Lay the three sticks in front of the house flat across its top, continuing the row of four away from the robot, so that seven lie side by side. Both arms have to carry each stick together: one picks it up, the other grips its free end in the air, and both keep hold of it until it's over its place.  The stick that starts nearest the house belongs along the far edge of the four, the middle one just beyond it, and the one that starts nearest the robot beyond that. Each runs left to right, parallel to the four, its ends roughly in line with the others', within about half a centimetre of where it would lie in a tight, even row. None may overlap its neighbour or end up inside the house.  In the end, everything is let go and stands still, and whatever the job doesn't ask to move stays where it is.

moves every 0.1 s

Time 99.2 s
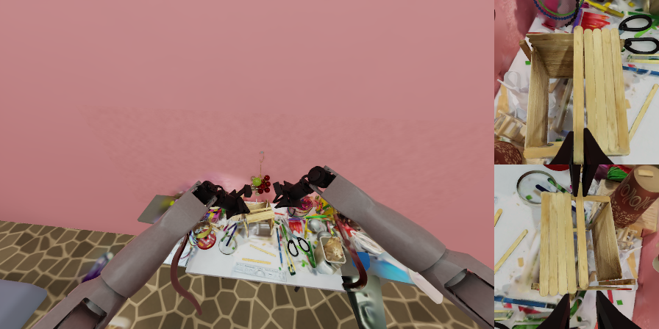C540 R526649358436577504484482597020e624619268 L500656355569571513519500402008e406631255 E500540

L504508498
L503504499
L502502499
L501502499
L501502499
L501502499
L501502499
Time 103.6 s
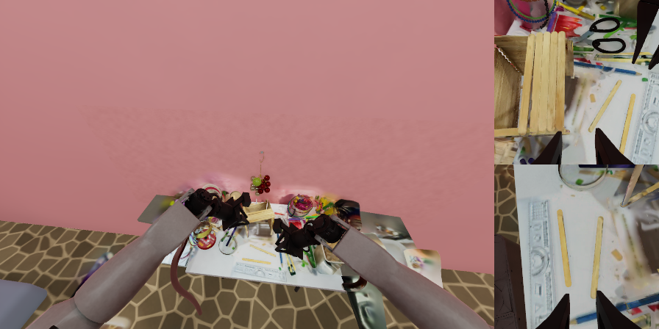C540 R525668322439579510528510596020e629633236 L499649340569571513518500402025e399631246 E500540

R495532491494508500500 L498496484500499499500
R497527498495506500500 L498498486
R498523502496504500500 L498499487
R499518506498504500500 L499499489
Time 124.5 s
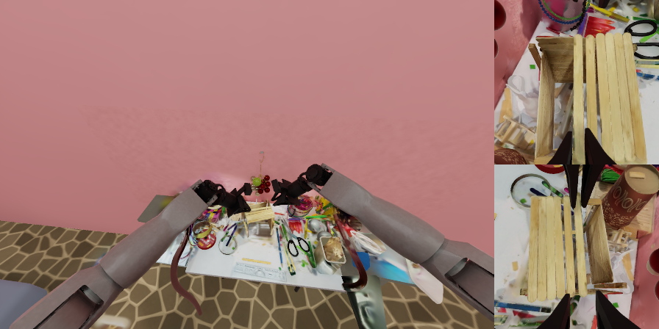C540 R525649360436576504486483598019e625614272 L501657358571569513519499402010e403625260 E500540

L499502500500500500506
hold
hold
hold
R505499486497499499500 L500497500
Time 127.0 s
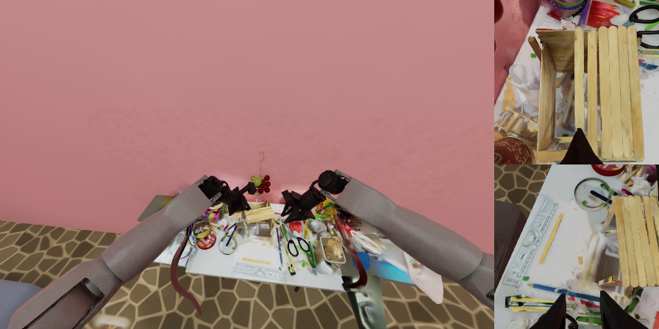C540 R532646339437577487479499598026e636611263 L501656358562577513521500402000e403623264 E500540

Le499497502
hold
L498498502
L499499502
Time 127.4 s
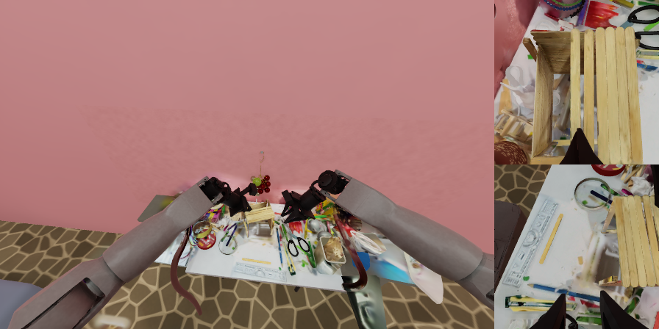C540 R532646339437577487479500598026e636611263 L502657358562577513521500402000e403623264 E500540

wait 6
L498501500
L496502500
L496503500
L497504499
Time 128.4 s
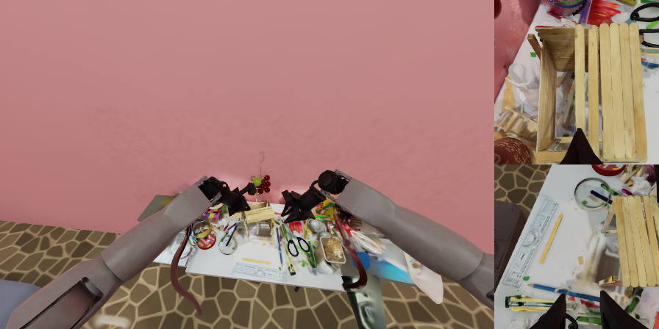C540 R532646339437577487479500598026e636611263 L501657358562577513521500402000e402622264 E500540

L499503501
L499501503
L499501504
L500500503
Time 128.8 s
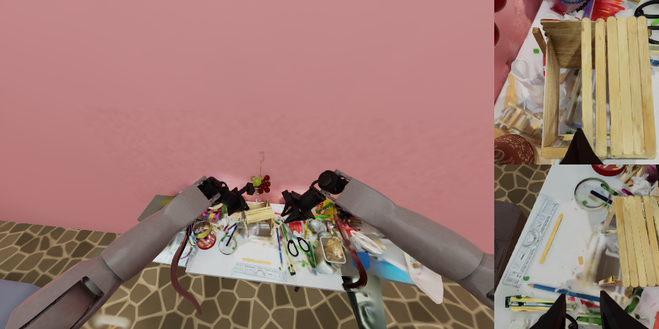C540 R532646339437577487479500598026e636611263 L499658360562577514521500402000e402622264 E500540

L501496502
L501492501
L504491501500501500517
L507492501500500500517
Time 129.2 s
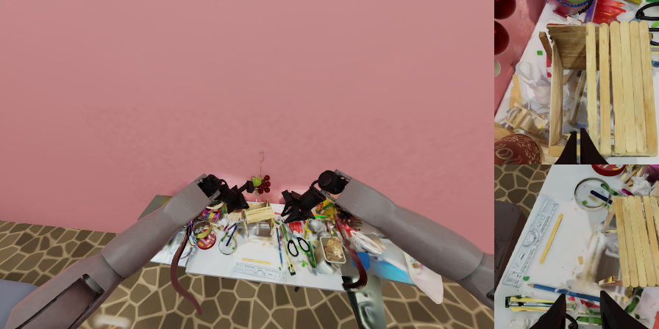C540 R532646339437577487479500598026e636611263 L499656361562577514521500402009e402621265 E500540

L506497500500500500514
L505502498
L502503498e499498502
L501502499e498497502
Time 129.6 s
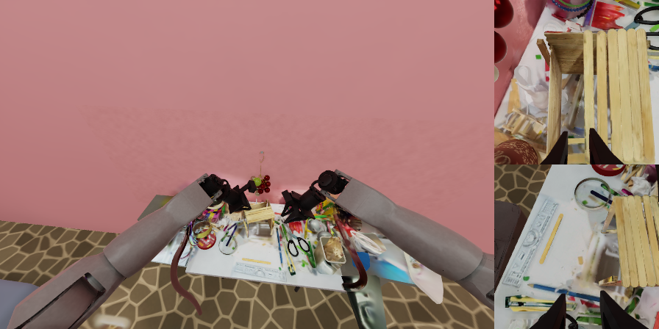C540 R532646339437577487479500598026e636611263 L502656360562577513520500402016e403621266 E500540

hold
L499498501
L499498502
hold
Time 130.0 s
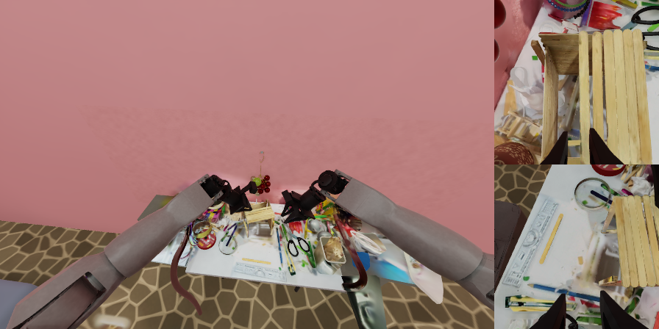C540 R532646339437577487479500598026e636611263 L502656360562577513520500402016e403621266 E500540

hold
L498503501
L496507501
L497508501
L498506500
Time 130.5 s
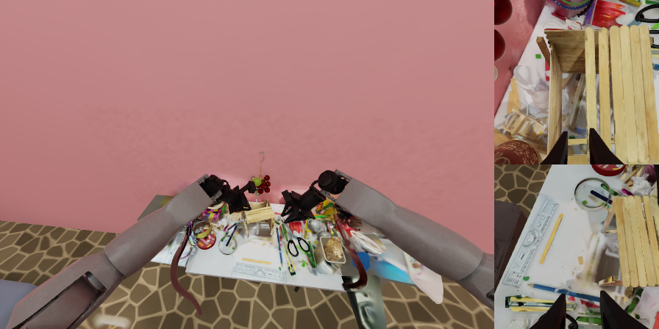C540 R532646339437577487479500598026e636611263 L501657361562577513520500402016e402621266 E500540

L500506498
L501508498
L500506500
L499504502
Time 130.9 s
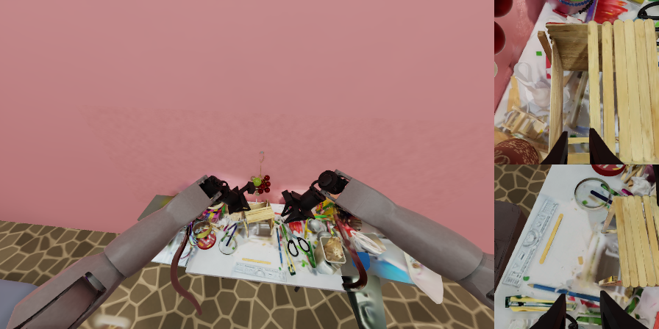C540 R532646339437577487479500598026e636611263 L500659361562577513521500402016e402621266 E500540

L500502503
L500502504
L499499503
L500496501
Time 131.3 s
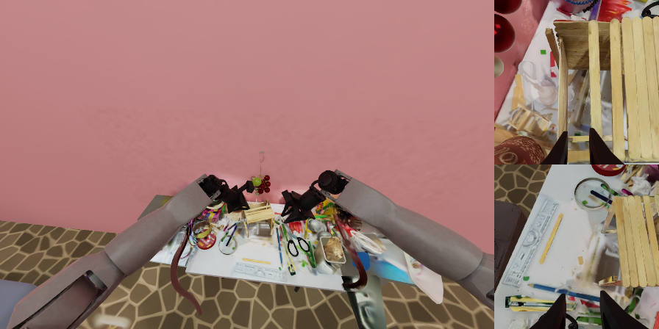C540 R532646339437577487479500598026e636611263 L499658363562577514521500402016e403621266 E500540

L503493496
L505491492
L505496493
L501502497
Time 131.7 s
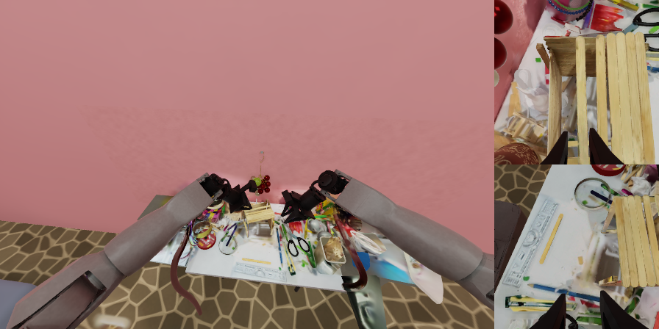C540 R532646339437577487479500598026e636611263 L502656361563577513520501402016e402620266 E500540

L499503499e498497502
L499503499e498497502
L499502498
hold
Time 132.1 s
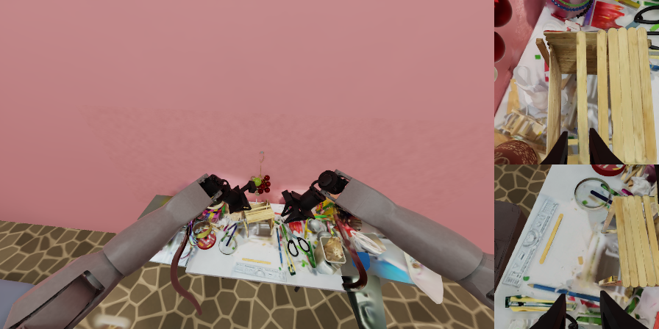C540 R532646339437577487479500598026e636611263 L501657360562577513521500402016e402620266 E500540

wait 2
L499503499
L498506499
L498506499
L499504499
L499503498
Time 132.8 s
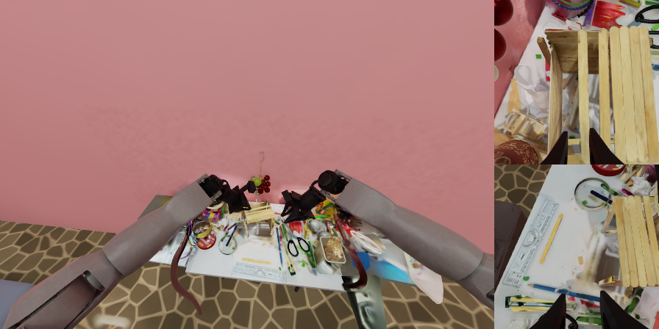C540 R532646339437577487479500598026e636611263 L501657361563577513520500402016e402620266 E500540

L500503498
L499503499
L500503499
L500502499
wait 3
L501501498
L502501497
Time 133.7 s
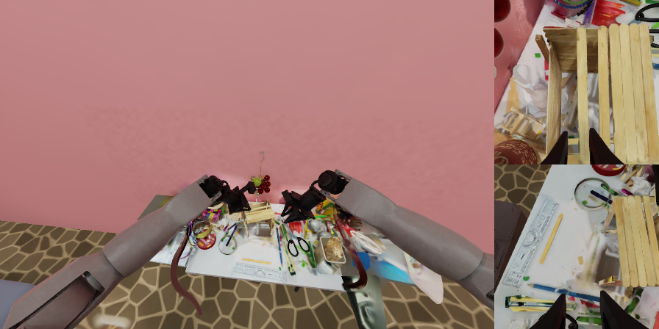C540 R532646339437577487479500598026e636611263 L501658360562577513521500402016e402620266 E500540

L502501497
L501500498
hold
hold
hold
L500499501
L500498502
L500498502
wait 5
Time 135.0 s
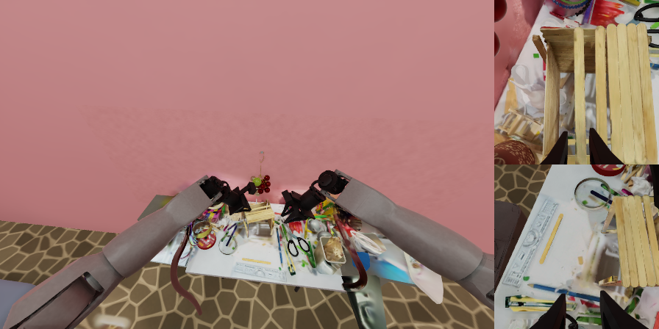C540 R532646339437577487479500598026e636611263 L501658360562577513520500402016e402620266 E500540

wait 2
L500503500
L501506500
L501506500
L501506500
L502506499
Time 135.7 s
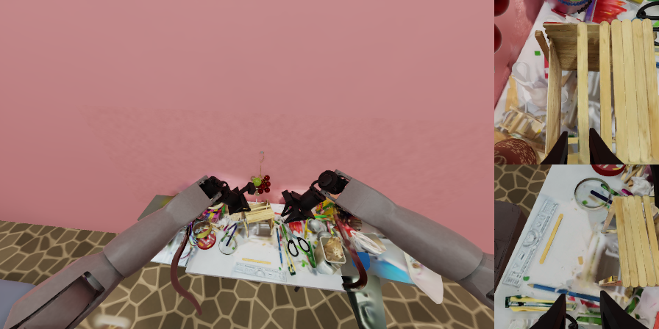C540 R532646339437577487479500598026e636611263 L500659361562577513521500402016e402620266 E500540

L502505499
L501504498
L501503499
L501503499
L501502499
L501502499
L501502499
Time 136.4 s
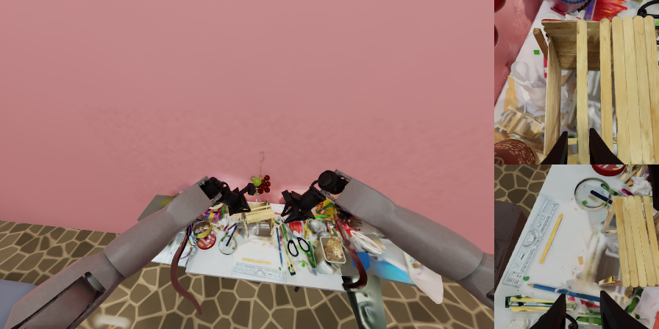C540 R532646339437577487479500598026e636611263 L501660360562577513521500402016e402621266 E500540

L501501499
hold
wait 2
L500501500499500500491
L500501500499500500491
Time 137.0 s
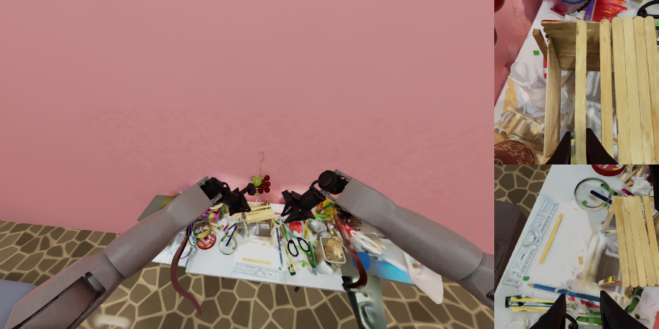C540 R532646339437577487479500598026e636611263 L501660360562577513521500402010e402621266 E500540

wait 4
L500498500
L500497500
L500493500
L500490499
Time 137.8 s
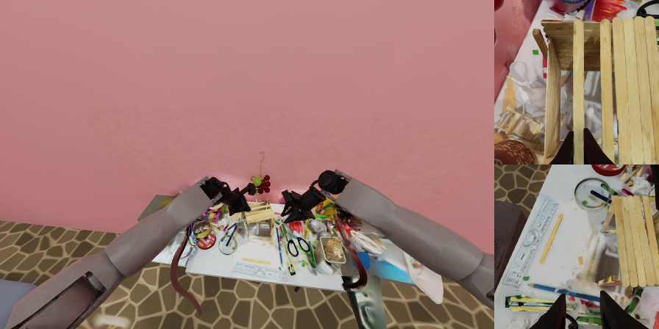C540 R532646339437577487479500598026e636611263 L501660360562577513521499402008e402621266 E500540

L500491500
L500493501
L499495501
L499496501
L499496501
L499496501
L500497501
L499498501
hold
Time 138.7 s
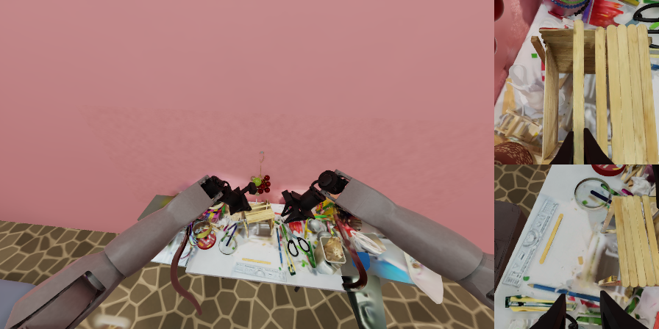C540 R532646339437577487479500598026e636611263 L501658360562577512520499402008e402620266 E500540

hold
R499501499501500501500 L501494494
R498502499502500502500 L503489488
R497504498503500503500 L506490476501501501500
R496504497503500504500 L507496467500501502500
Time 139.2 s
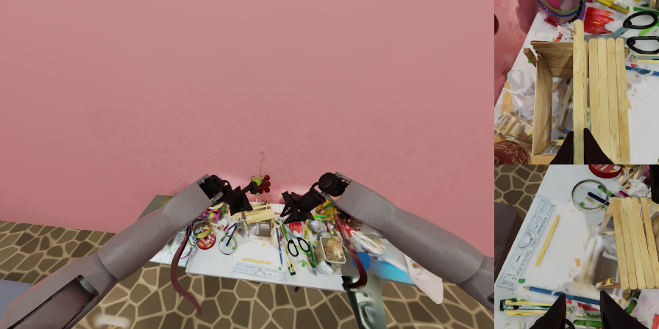C540 R531647339435575489479496598026e636612262 L503653354562577513520500402008e400620264 E500540

R498503498 L504502474
R498503498501501502500 L504504477499500502500
R498502499502501502500 L504503478
R498502498502500503500 L506500475
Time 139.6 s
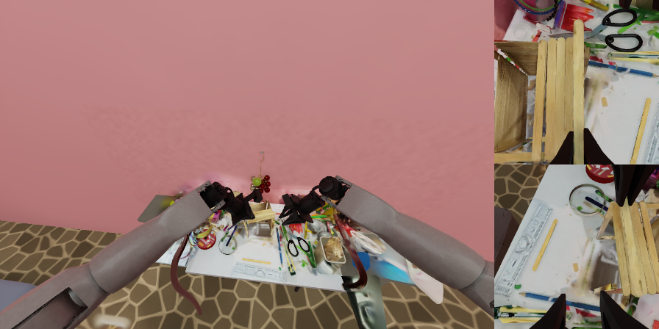C540 R530648338432573491480493598026e636613260 L505652345560579512520500402008e397620260 E500540

R499502498 L503502484
R499501500 L501503488499500501500e494496498
R499500500501500501500 L501502490e493494500
R498500500 L501499489
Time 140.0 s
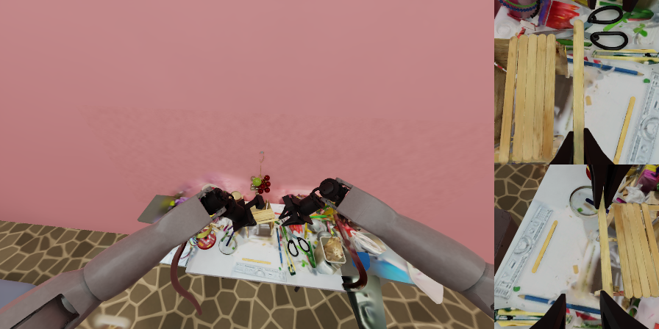C540 R530649338431572492480492598026e636614259 L506653339560579511520499402008e395620259 E500540

R498501500501500502500 L502499491501501501500
L502501491
R499501500 L502502492
R499500500501500501500 L501502492
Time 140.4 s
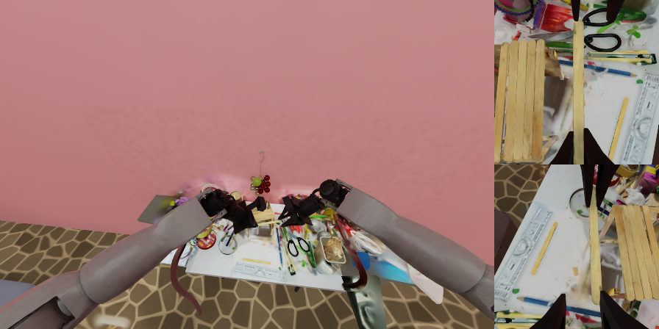C540 R530649338431571492480492598026e636614259 L507652337560579512519500402008e394620258 E500540

L501503491499500501500
R499500499 L501503494e496495501
L501502497e496495503
hold
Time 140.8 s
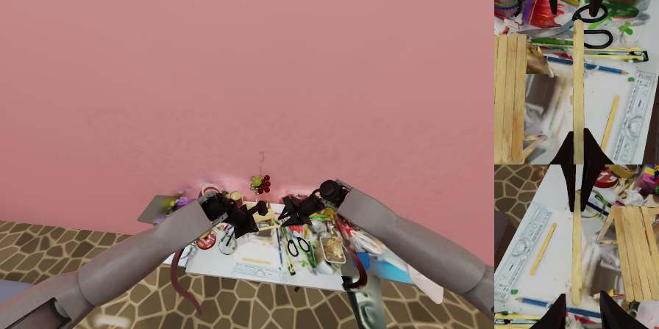C540 R530649338430571492480491598026e636614258 L507653333559580510519498402008e393619258 E500540

L499498503
hold
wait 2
R497503499501501500495
R495505498501501500495
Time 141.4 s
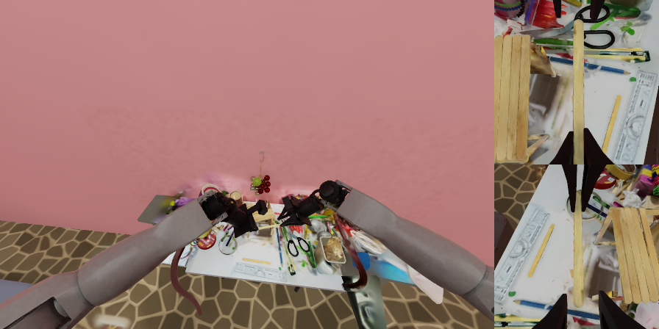C540 R529650338430571494481490598022e636615258 L507653334559580510519499402008e393619258 E500540

R495507496
R496506497501501499500
R495506498
R494507498
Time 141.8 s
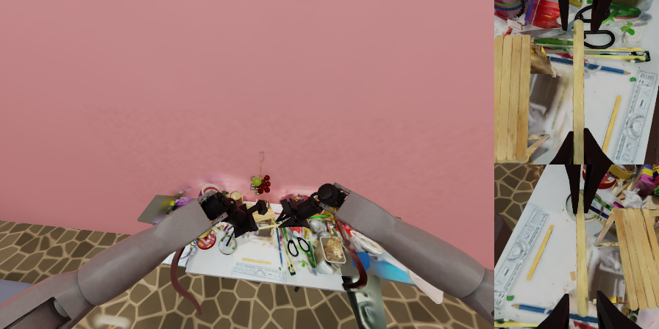C540 R527651337430571495482489598021e636615257 L507653334559580510519499402008e393618258 E500540

R495506500
R497504500
R499502500
R501502501
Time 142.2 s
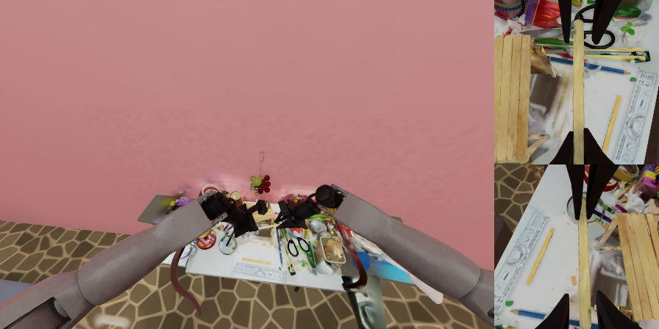C540 R526652336429571495481488598021e635616258 L507653334559580510519499402008e393618258 E500540

R501502501
hold
R501502501
R501502501
R500501501500500500487
